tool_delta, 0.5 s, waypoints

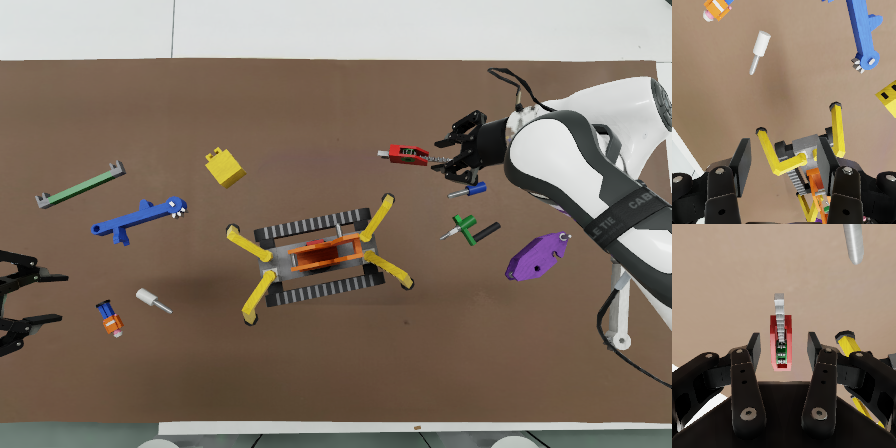R 214 680 218, -51 86 9, -19 -1 -98, 48. L -390 488 -47, 32 95 2, 13 -7 99, 53. Camera 748, 0 99 11, 100 0 0

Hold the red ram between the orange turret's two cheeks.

R499499530500500499499 L500500500500500500499
